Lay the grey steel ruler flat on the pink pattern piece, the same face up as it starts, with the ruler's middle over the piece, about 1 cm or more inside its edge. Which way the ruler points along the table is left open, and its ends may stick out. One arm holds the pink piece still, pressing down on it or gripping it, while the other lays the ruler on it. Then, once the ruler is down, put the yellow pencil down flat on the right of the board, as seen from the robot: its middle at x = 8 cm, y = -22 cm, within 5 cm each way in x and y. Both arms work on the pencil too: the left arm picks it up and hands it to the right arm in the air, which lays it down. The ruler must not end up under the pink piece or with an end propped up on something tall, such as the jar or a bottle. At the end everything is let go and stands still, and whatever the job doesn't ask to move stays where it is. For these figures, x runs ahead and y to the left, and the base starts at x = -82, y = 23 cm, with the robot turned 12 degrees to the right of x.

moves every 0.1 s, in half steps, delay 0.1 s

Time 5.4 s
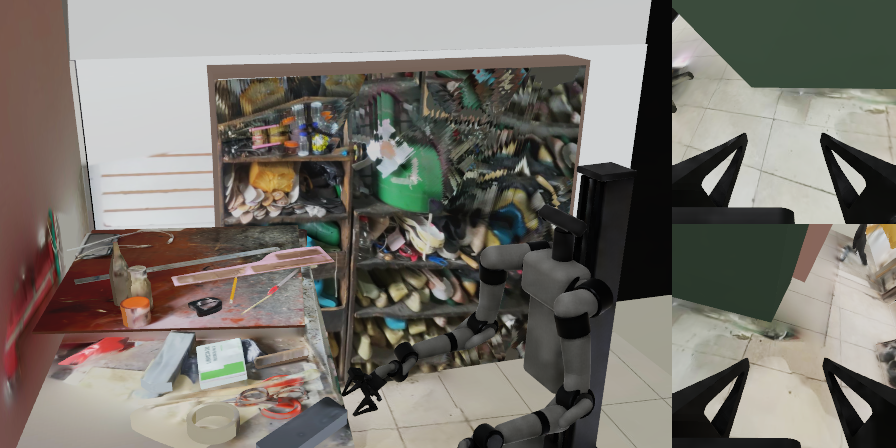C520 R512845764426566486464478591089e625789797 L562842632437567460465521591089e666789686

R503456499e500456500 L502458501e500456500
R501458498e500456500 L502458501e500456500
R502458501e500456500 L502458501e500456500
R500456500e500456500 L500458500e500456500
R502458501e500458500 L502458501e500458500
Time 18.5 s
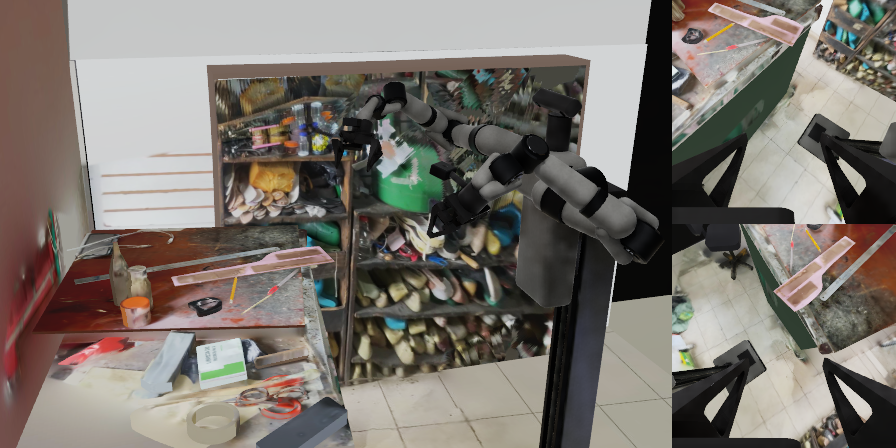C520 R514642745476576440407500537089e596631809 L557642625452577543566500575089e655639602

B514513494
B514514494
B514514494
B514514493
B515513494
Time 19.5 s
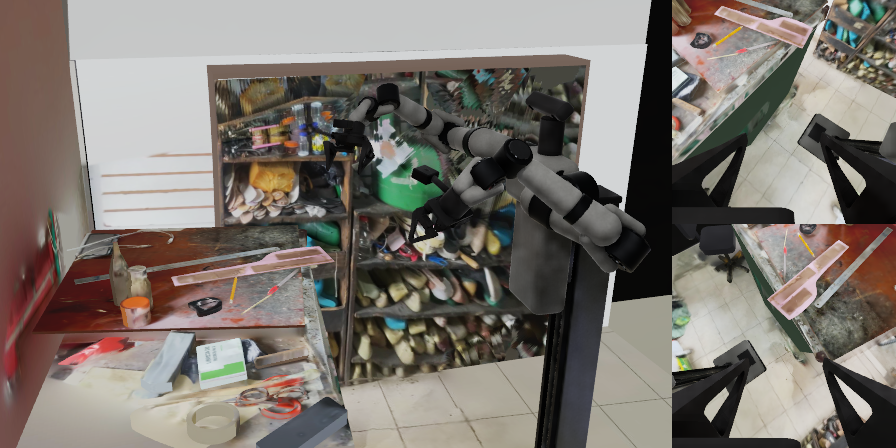C520 R507642739474576441408500540089e591631800 L547642617454577545569500572089e643639592

B514513494
B514513493
B514513493
B514513494
B514513494
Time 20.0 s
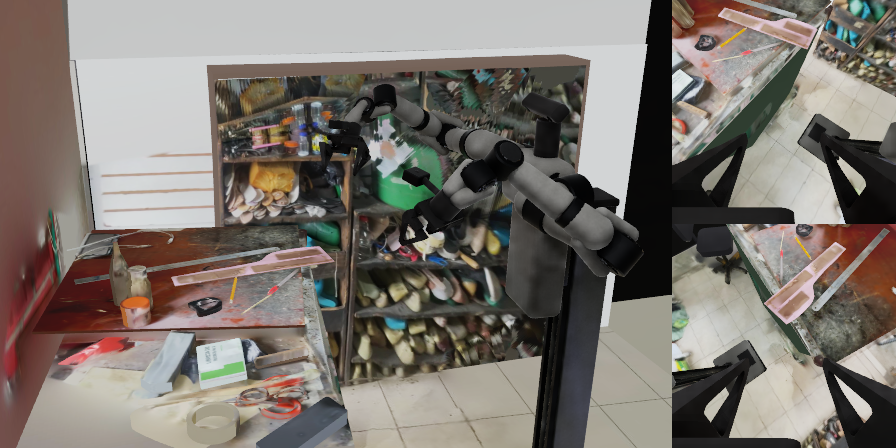C520 R504642736473576441409500541089e589631795 L541642614454577545570500571089e637639586

B514513494
B514513494
B514513494
B514513494
B514513493
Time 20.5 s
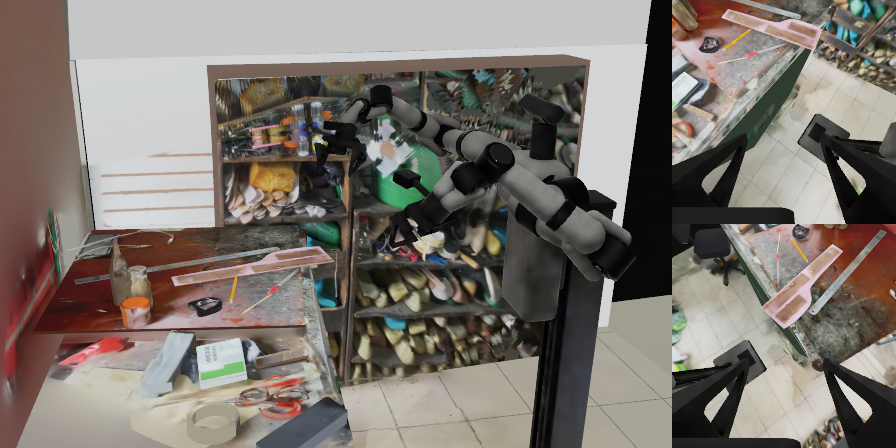C520 R501642733472576442410500543089e587631791 L536642610455577546571500570089e632639581

B514513493
B514513493
B514514494
B514514494
B515514494
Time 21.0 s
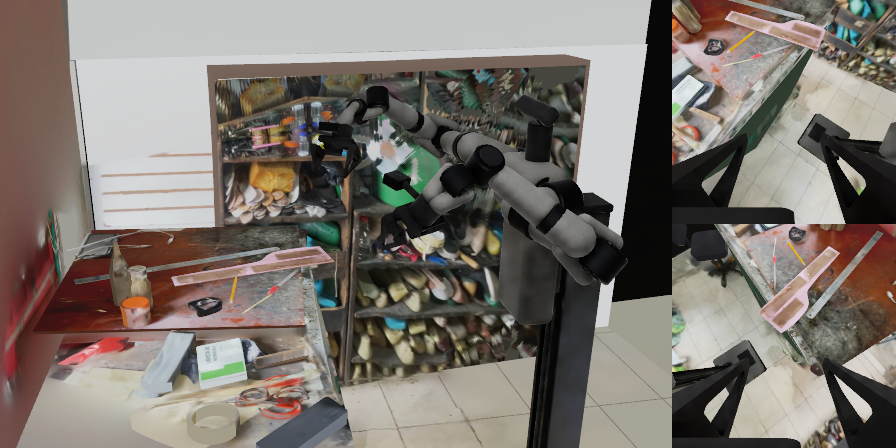C520 R498642731471576442410500544089e585631788 L531642607456577547572500569089e626639577

B515513494
B515513494
B514513494
B514513494
B514513494
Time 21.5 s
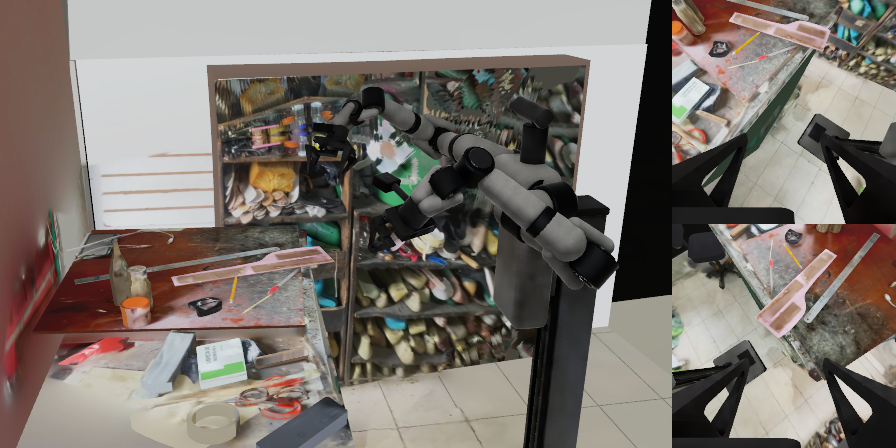C520 R494642727470576443411500546089e582631783 L525642604457577548574500568089e620639572

B514513494
B514513493
B514513493
B514513494
B514513494
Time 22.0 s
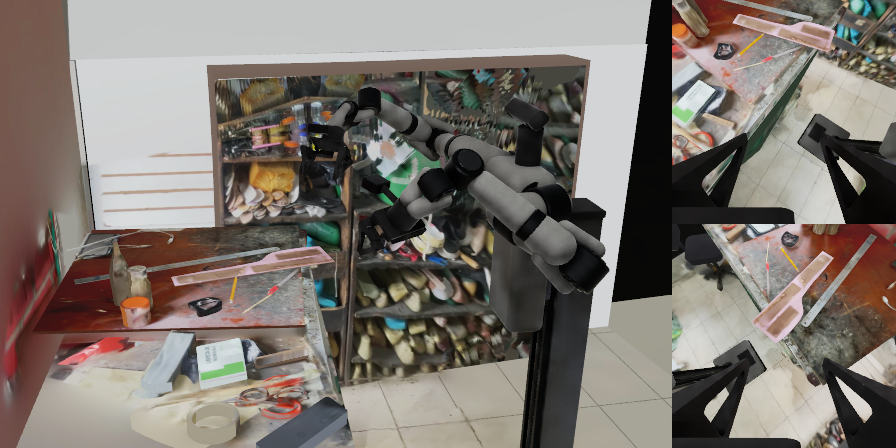C520 R491642725469576443412500547089e580631779 L521642601458577548575500566089e614639567

B514513494
B514513494
B514514494
B514514494
B514514493
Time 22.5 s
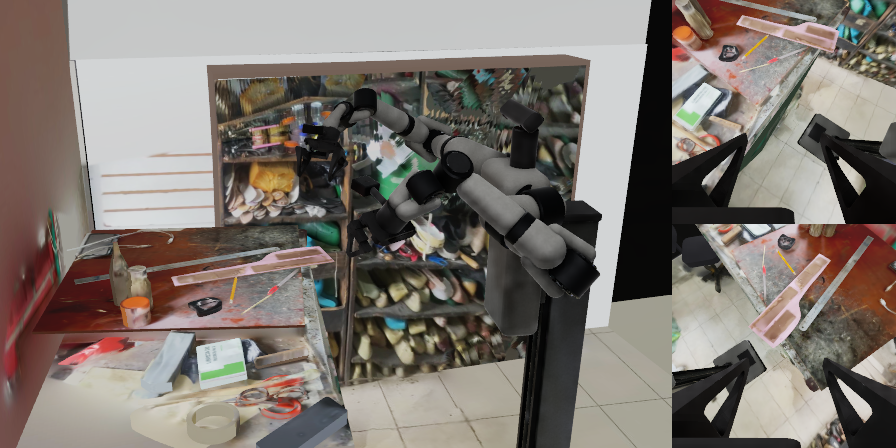C520 R488642723468576444413500549089e577631775 L515642598458577549576500565089e609639563

B514513493
B514513494
B514513494
B514513494
B514513494
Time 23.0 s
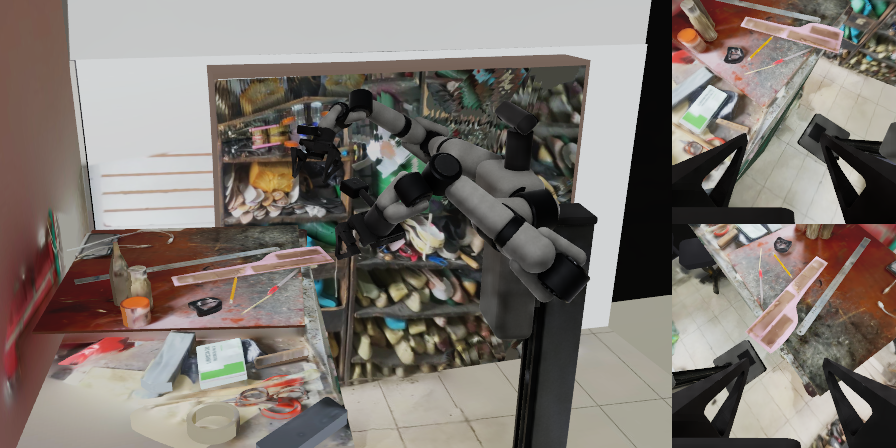C520 R484642720467576444414500550089e575631771 L509642595459577550577500564089e602639558

B514513494
B514513493
B514513494
B514513494
B514513494
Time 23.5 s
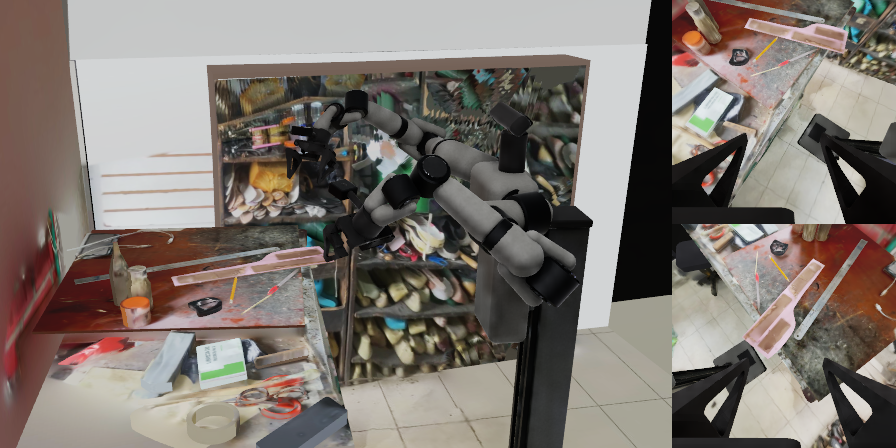C520 R481642718466576445414500552089e572631767 L504642592460577550578500563089e596639554

B514514494
B514514493
B515514493
B515513493
B515513494
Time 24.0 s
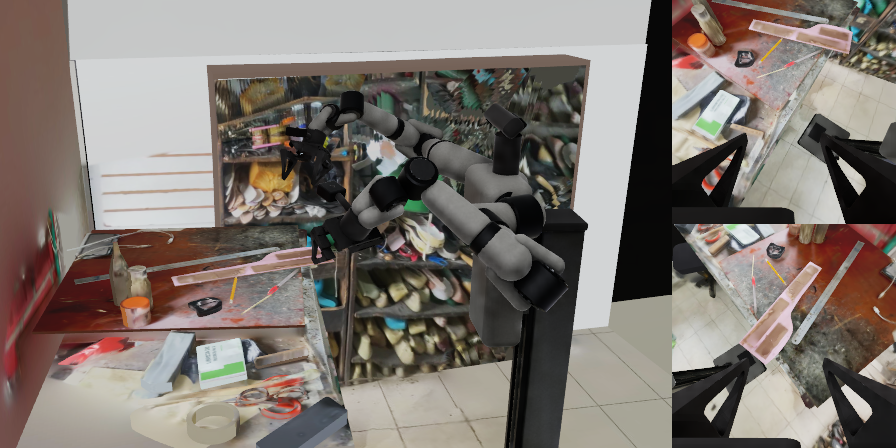C520 R477642715465576445415500553089e569631763 L498642589461577551579500561089e589639549

B514513494
B514513494
B514513494
B514513494
B514513494
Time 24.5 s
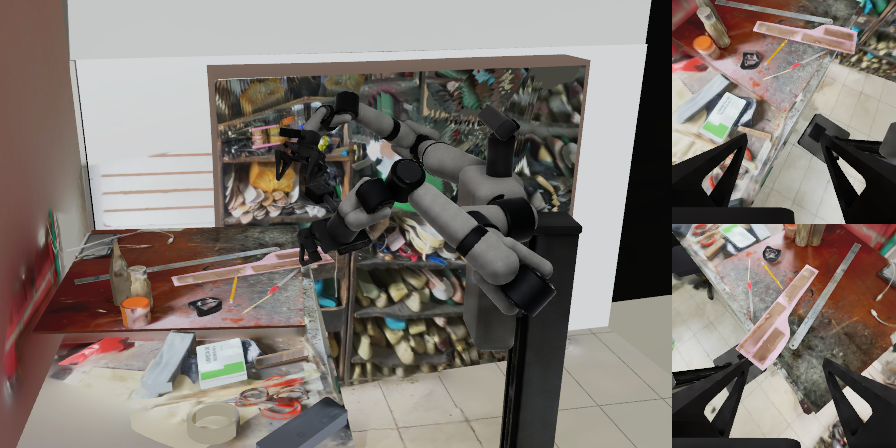C520 R473642713464576446416500554089e566631759 L492642586462577552580500560089e583639545

B514513494
B514513494
B514514493
B514514493
B514514494
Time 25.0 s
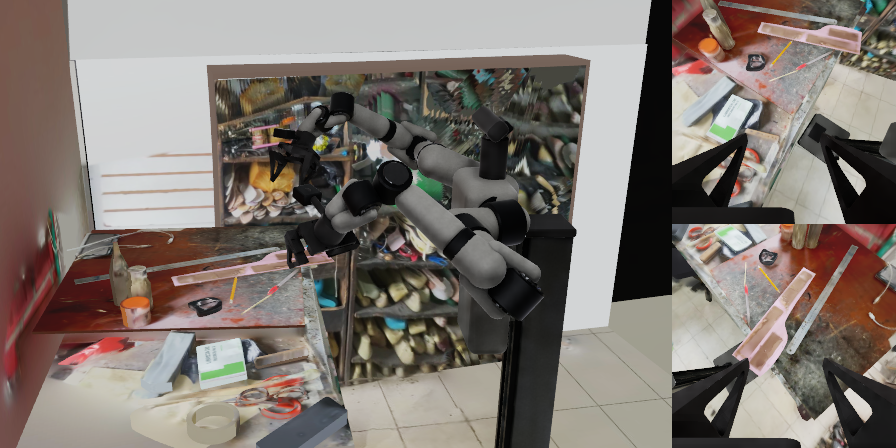C520 R469642711464576447417500556089e563631755 L486642584463577552581500559089e576639541

B514513494
B514513494
B514513494
B514513493
B514513494
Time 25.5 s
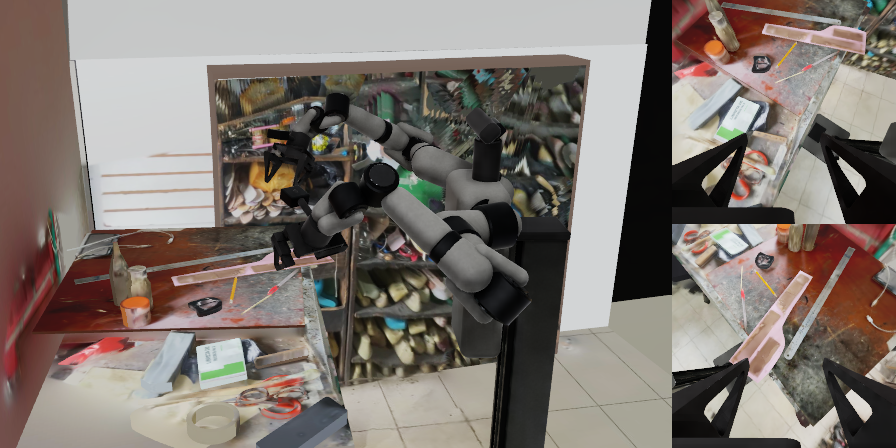C520 R466642708463576447418500557089e560631752 L480642581463577553582500557089e570639537

B514513494
B514513494
B514513494
B510510495
B506507497
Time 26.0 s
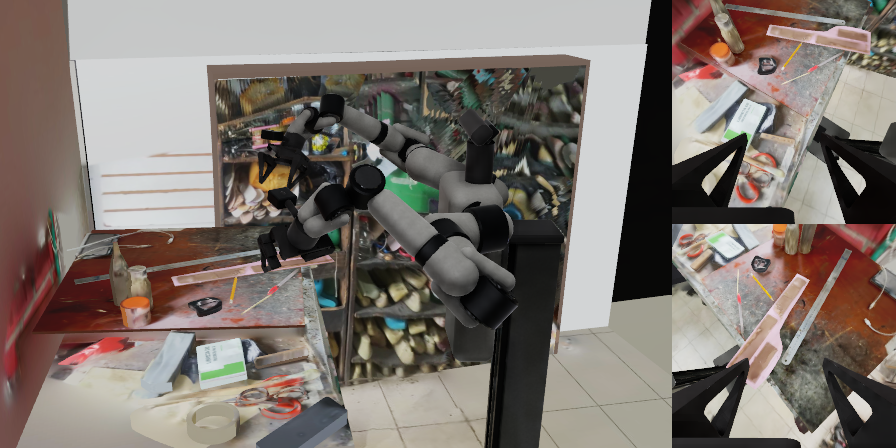C520 R462642706462576448419500559089e558631748 L475642579464577554583500556089e564639533

hold
hold
hold
hold
R490504496500502500461 L490504512500502500460
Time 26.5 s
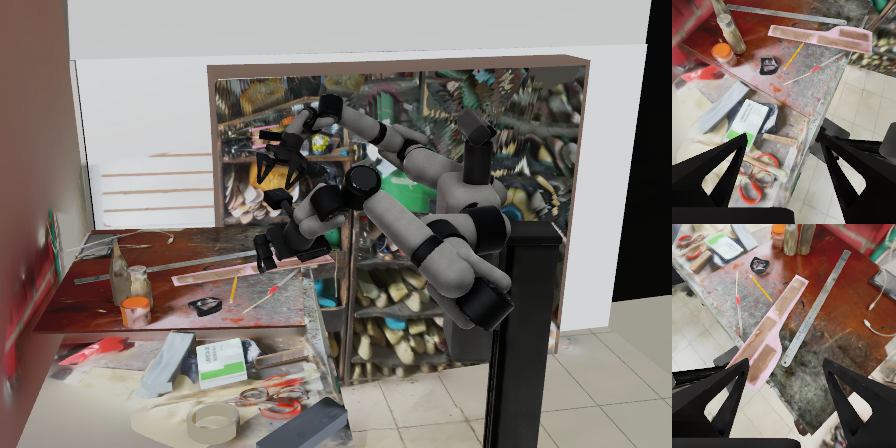C520 R461642706462576448419500559089e556632747 L473642578465577554583500556089e561638532

R482508492500504500461 L481510526500504500460
R462518485498512504475 L461520561502508502460
R444522481498518506500 L444520585500510504460
R427534469498520504500 L436520599500512504461e442420519
R417536466498522506500 L424510604500512510477e415472538
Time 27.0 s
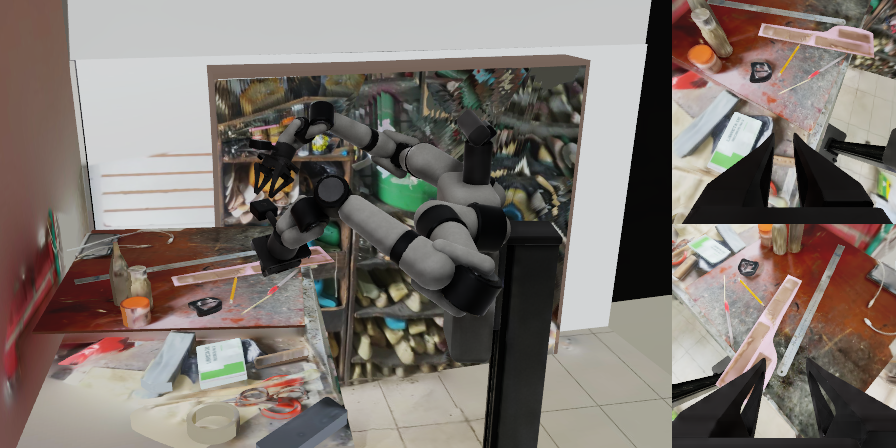C520 R455647703459576450423501564048e552634745 L467651589470577557585495552023e556632533

R413532460498522508500 L413514622500514512500e389522556
R415536458496524506500 L413522646502520510500e376544575
R415540456496524504500 L421516644504520508500
R415540456498522504500e437534435 L424514623504514506500
R417540454498522504500e441528431 L428524617504514504500
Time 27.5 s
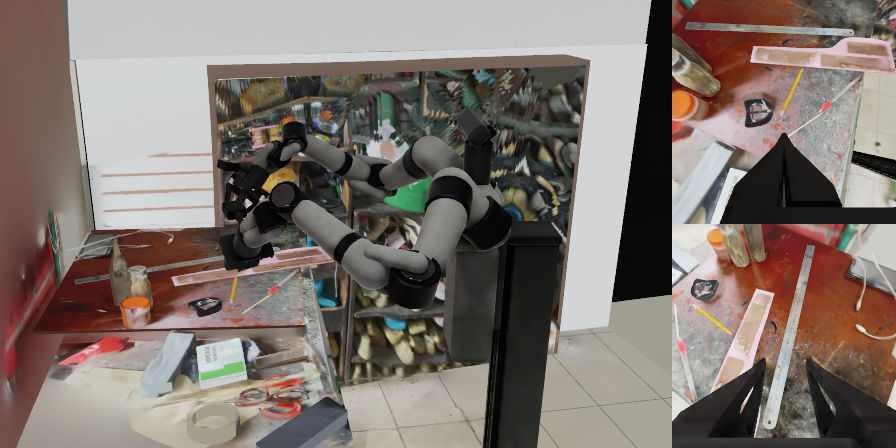C520 R432660696446574460441500581048e533646731 L446661617473576559590499543000e532635548

R417538456498524506500 L433528625504518504500
R419538456496520506500 L433528621504516504500
R425542454496516504500 L435528621504516502500
R437540461500512502500 L446532611504514502500
R445536463500508504500 L454532601502510502500
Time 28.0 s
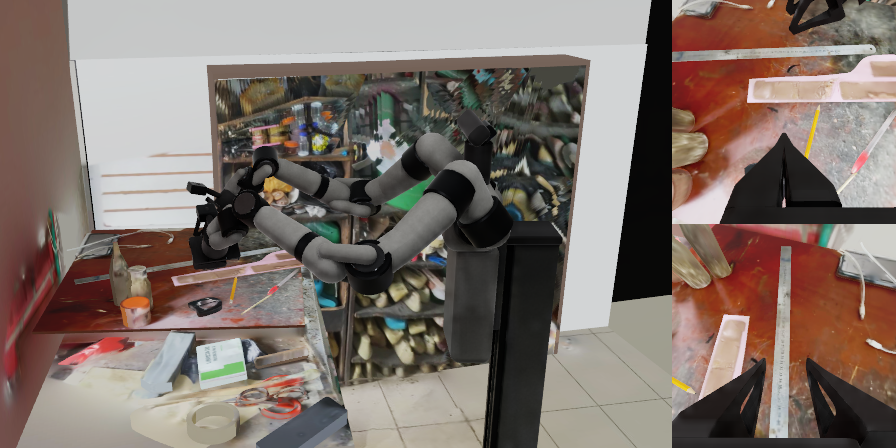C520 R415672689438572469457501590048e522653715 L430670640478575563594499534000e516639568

R457530473 L464534581502506502500
R468528481e485486476 L471534571
R480518486e490484486 L481526548
R486504488 L489516534
R492496490 L494502520
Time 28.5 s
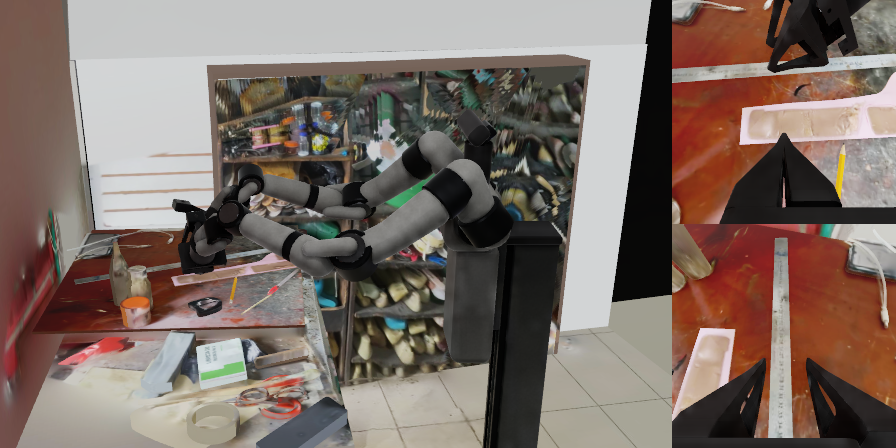C520 R405682684436572472461501592048e517652707 L420680657480574564595499531000e509640587

R496494490 L498496512
R498496492 L498494506
R498496492 L498494504
R498496492 L500496504
R498496494 L500496504
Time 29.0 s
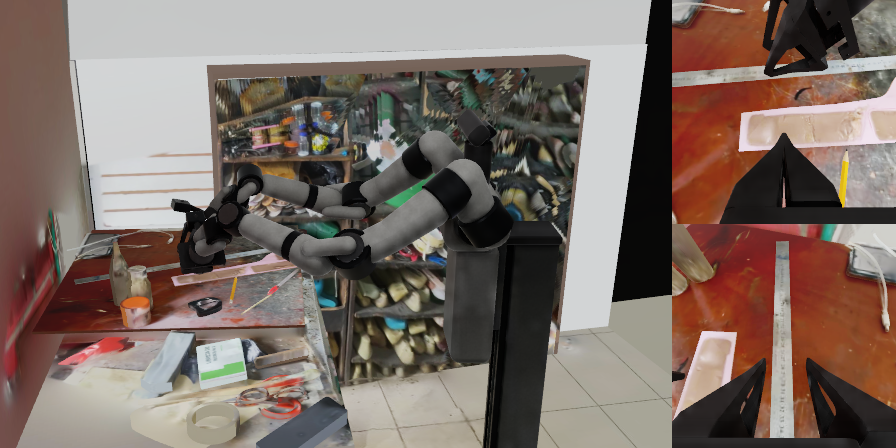C520 R404681684436571471460501592048e517651707 L420681659480574564595499530000e509641589

R498496498 L500496504
hold
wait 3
R500502500 L500504498
R500508500 L502510498
R500514500 L504516500
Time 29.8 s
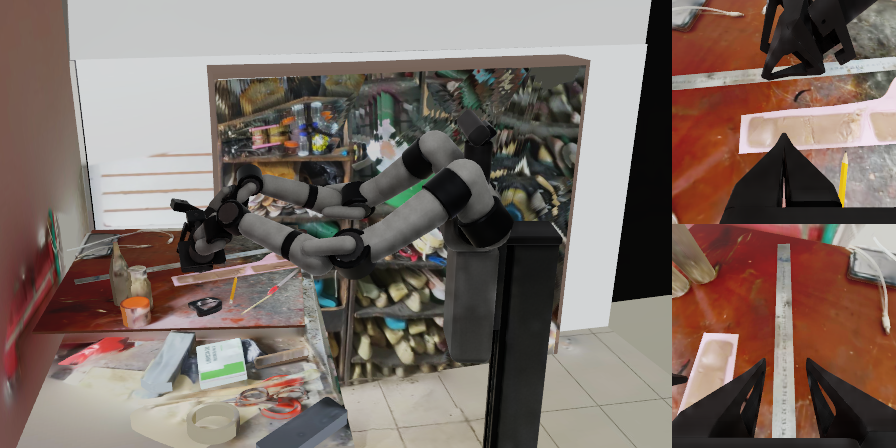C520 R404681683435571471460501592048e516651706 L419680659480574564595500530000e509641589

R500518500 L504520498
R502526502502500496500 L506522498498500498500
R504528502 L506522500
R504520500 L502522498
R502516500 L500524498
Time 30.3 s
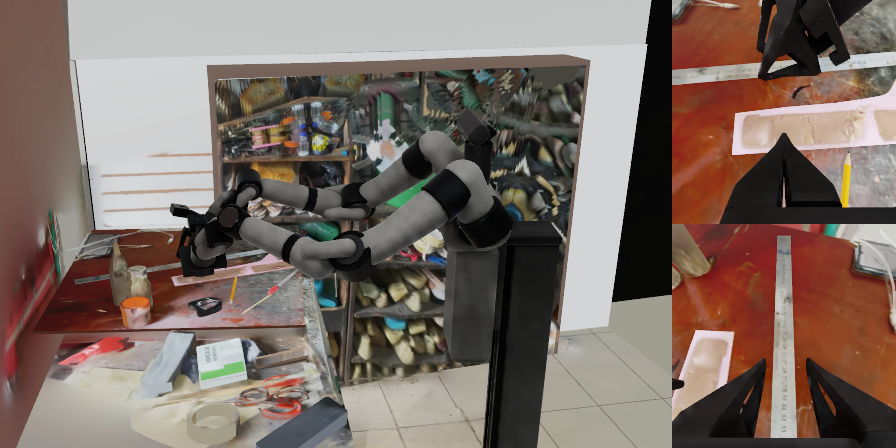C520 R404684683436571472460500592048e516652706 L420683659481574564596499529000e509642589

R502520502 L502524496
R502524500 L504524496
R502522500 L506524496
R504524502 L506524494
R506524502500500496460 L506522494
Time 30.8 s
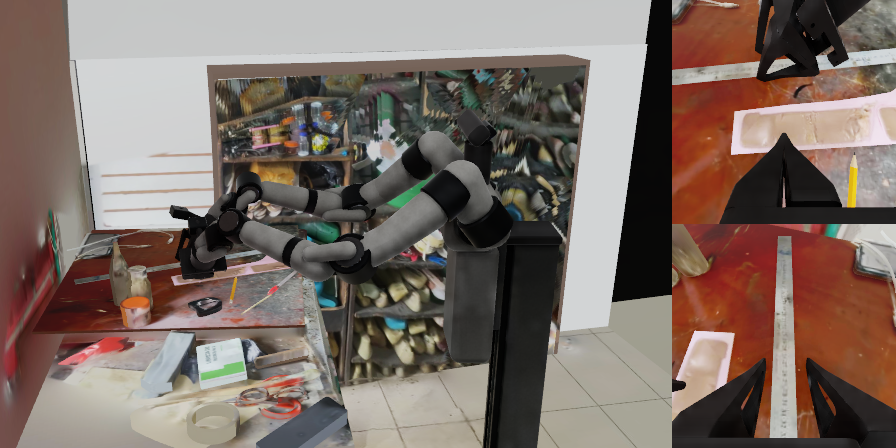C520 R403685682435570472460499591048e517653706 L420685660480573565596500529000e509643589

R508524504500500496460 L508522494
R508524506500502496465 L508522494
R508524506500502496475 L506522494
R508524508500502494475 L506522494
R508524510500502494475 L506522494
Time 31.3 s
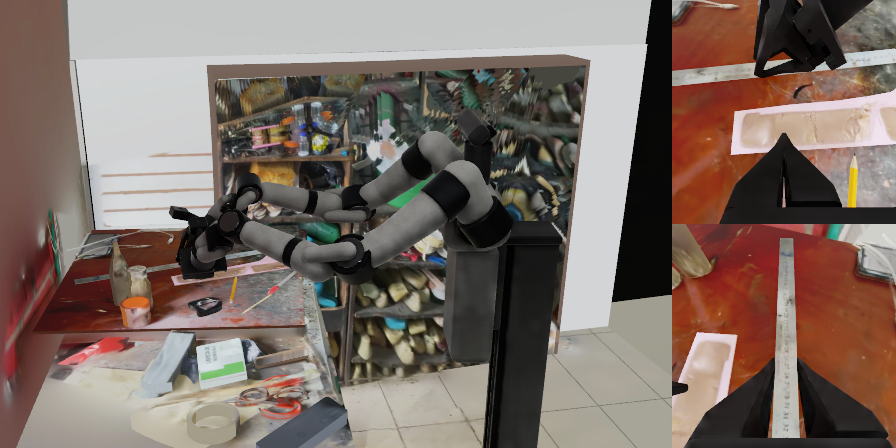C520 R403685681434570472459499591026e517654706 L420685660480573565596501529000e509643589

R508524510 L506522494
R508524510 L506522494
R508524510 L506522494
R508524510 L506522494
R508526508 L506524494
R508526508 L506524494
R508526510 L506524494
R508528510 L506524494
R508528510 L506524494
R508528510 L506524494
R508528510 L506524494
R508528510 L506522492
R508524510 L506522492
R508516510 L506522494
R520502512 L506522494
R532488513 L506522494
R560482521498500496490 L506522494
R579476526 L506522494
R593484538500500500490 L506522494
R601498538 L506522494
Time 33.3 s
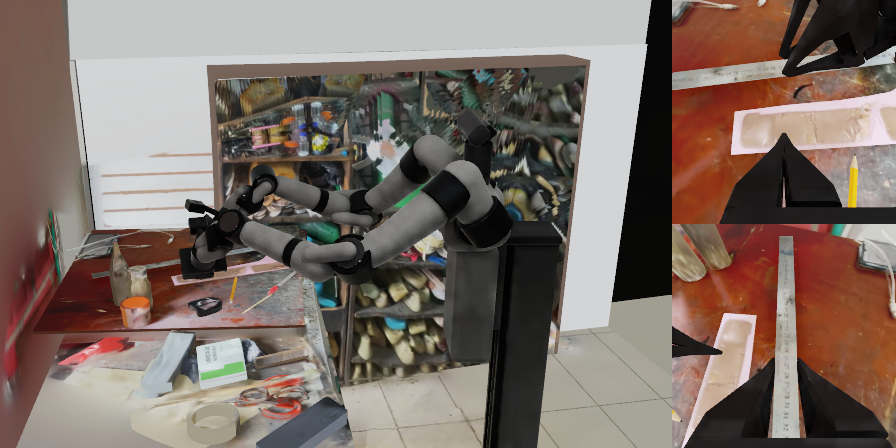C520 R416680682436571470458500591026e523660713 L420685660480573565596501529000e509643589

R607508534500498496490 L506522494
R609510532 L506522494
R609510532 L506522494
R607514530502498498490e579534540 L506522494
R607520526e583526542 L506522494
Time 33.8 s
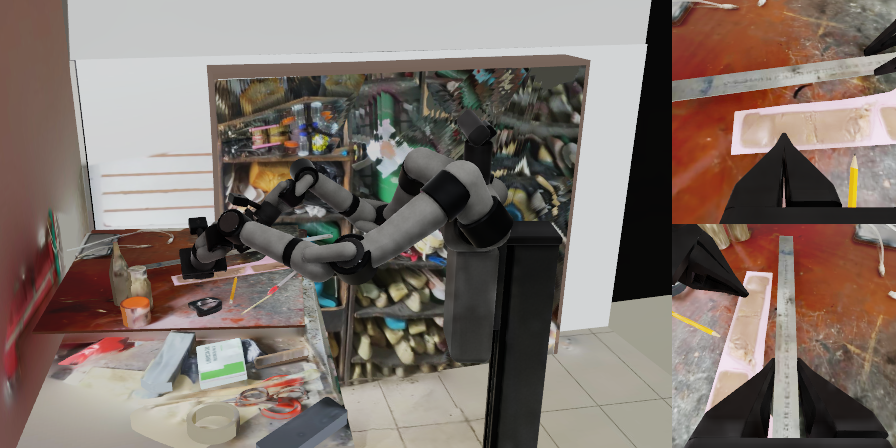C520 R442679688436570469456500590026e540673723 L420685660480573565596501529000e509643589

R605522530 L506522494
R588526522502498496490 L506522494
R574532514 L506524494
R546528509 L506522494
R526522501e534488523 L506522494
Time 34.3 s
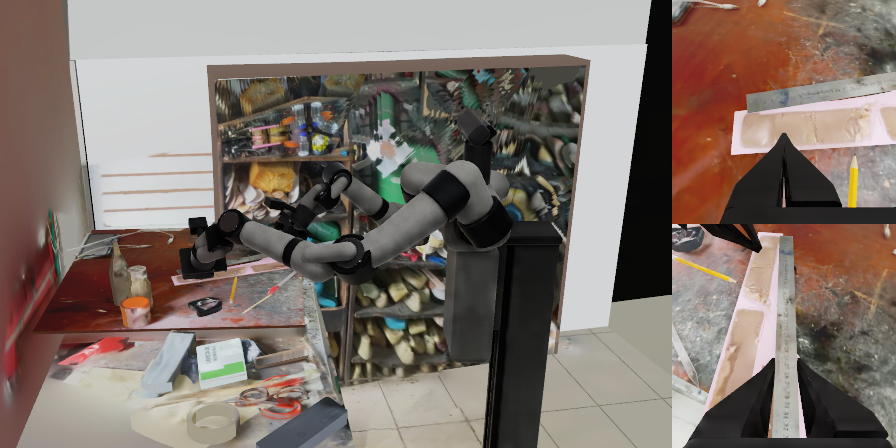C520 R461683694437571469455499590026e557680729 L420685660480573565596501529000e509643589

R512514498e521478528 L506524494
R506512508 L506522494
R504510510 L506522494
R506510508 L506522494
R504510506 L506522494
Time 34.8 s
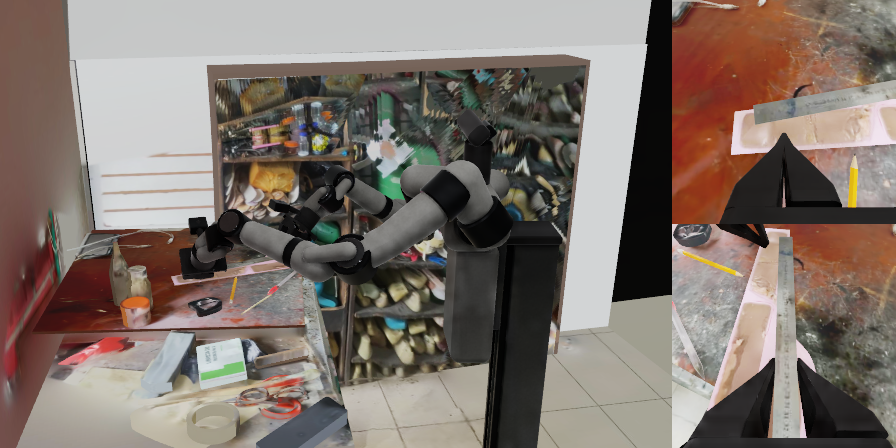C520 R464685693437570467454499589026e561678732 L420685660480573565596501529000e509643589

R506510506 L506522494
R504508506 L506522494
R504510506 L506522494
R504508506 L506522494
R504508506 L506522494
R504508504500500496517 L506522494
R504508506500500496517 L506522494
R504500504500500498515 L506522494
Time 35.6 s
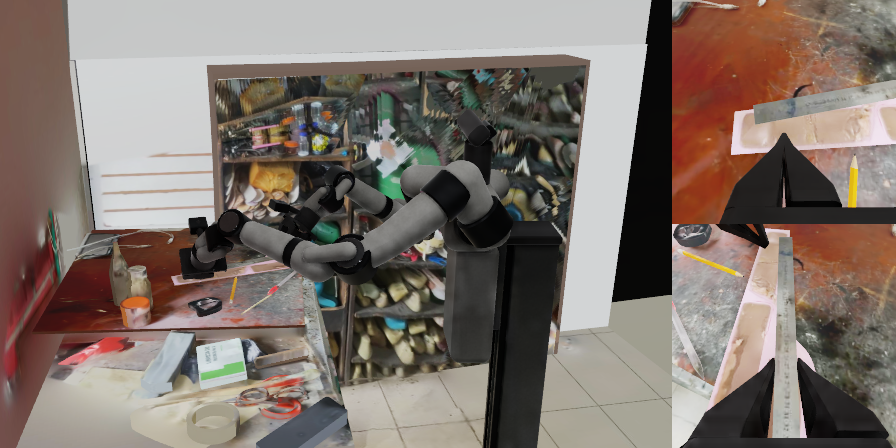C520 R464685693437570468454499589032e561677733 L420685660480573565596501529000e509643589

R506492498e500476518 L506522494
R504474494500496496500e486460524 L506522494
R494454500502494496500 L506524494
R474434495500484492495 L506514494
R462430487496474488495 L506506494
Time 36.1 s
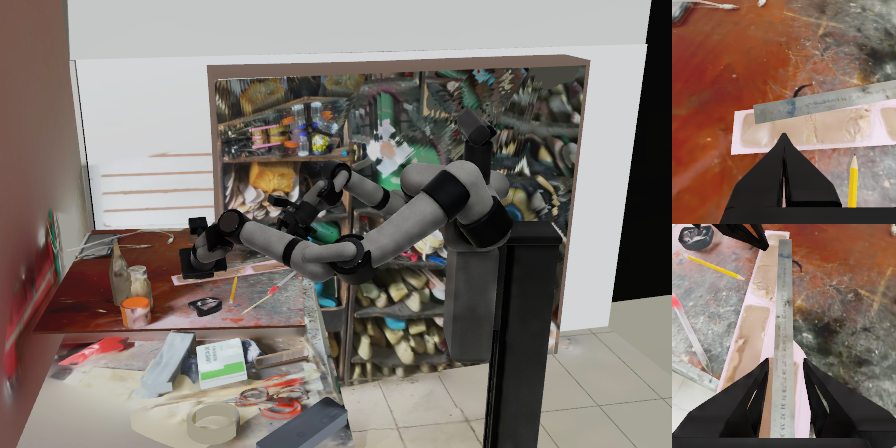C520 R464680693441573466452502587040e558669736 L420685660480573565596501529000e509643589

R452424485496466486500e451318547 L506500492
R444420487498462486500e449308525 L506494492
R442414499502464486500 L516484478492504496500
R438404491498464488500 L527474463488510494500
R441406475494462488500 L545470439480518494532
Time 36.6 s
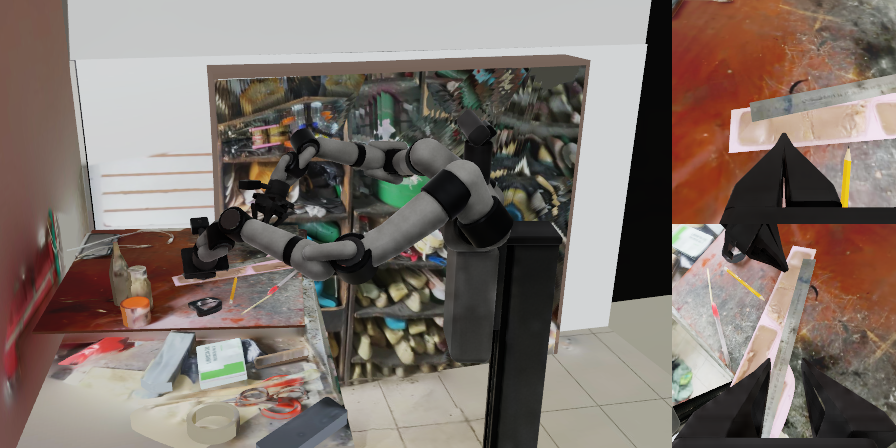C520 R452668691468580449430517569036e545635740 L422684658483576563597500526000e510641586

R445412469494462488500 L556470425472526495532
R461430471496472494500 L558480417472524495524
R477450472496480498500 L554484417476522497505
R494476478498488498500 L547496431486514498500
R500494490 L539502443492506500500
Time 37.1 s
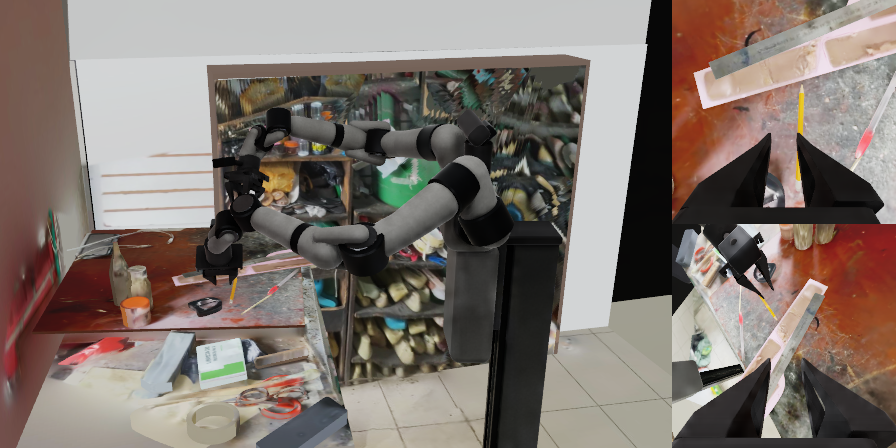C520 R442654688487579441418525552036e533620730 L437681641499588548600498506031e514632573

R504496492 L527506463
R502496494 L518508478
R502494494 L508504490
R502496494 L504498498
R502494494 L502496502
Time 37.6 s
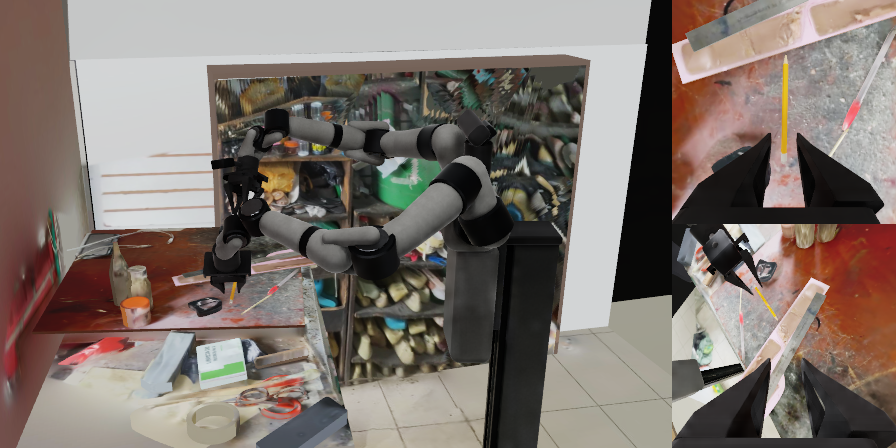C520 R442654687488579441418526551036e532620729 L442682634500589545600498504031e518630566

R502496496 L502496502
L502496502
hold
hold
hold
